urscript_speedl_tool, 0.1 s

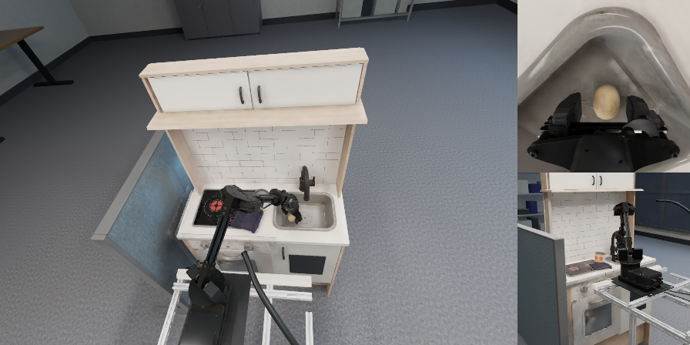R 37 852 532, 13 98 15, -70 -2 72, 55. Camera 829, -9 73 67, 99 12 0

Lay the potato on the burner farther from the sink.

speedl(in_tool([0.007, -0.002, 0.055, 0.00, 0.00, 0.00]), a=5)
rq_move(3)
